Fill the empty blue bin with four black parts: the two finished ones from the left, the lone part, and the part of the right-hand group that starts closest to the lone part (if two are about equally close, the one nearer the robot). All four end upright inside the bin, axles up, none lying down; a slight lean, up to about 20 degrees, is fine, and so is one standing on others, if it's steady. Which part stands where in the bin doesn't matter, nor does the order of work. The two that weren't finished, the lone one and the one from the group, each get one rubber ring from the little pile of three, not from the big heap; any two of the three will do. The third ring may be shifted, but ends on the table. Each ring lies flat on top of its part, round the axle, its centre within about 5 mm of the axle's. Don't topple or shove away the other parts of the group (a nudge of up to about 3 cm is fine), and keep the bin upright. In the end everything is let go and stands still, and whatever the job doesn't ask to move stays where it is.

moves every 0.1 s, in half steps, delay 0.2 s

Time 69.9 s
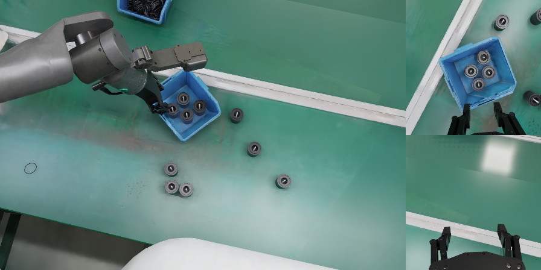C575 R610678315497560580600497506072e581666194 L478699323526596510534500406037e399601284

L496496499e502486502
L500496500
L502496500
L502498498
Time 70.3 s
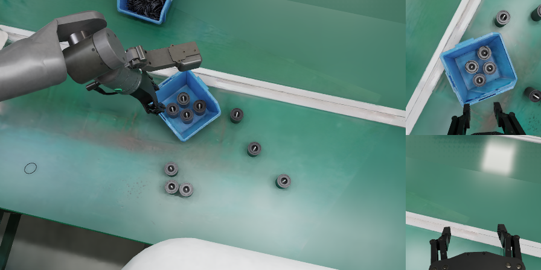C575 R610678315497560580600497506072e581666194 L476698323526596510534500406037e398599283

hold
hold
hold
hold
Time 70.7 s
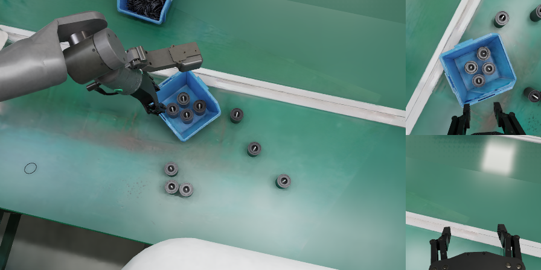C575 R610678315497560580600497506072e581666194 L477698323526596510533500406037e398599283

hold
hold
hold
hold
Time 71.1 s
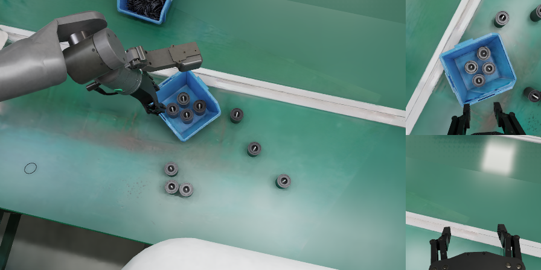C575 R610678315497560580600497506072e581666194 L477698323526596510533500406037e398599283

hold
hold
hold
hold
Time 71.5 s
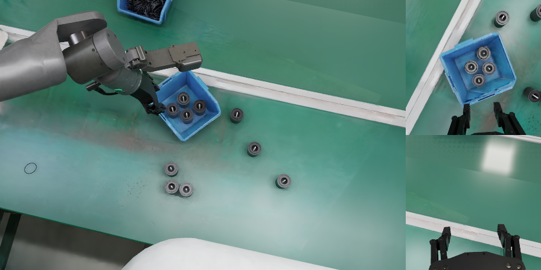C575 R610678315497560580600497506072e581666194 L477698323526596510534500406037e398599283

hold
hold
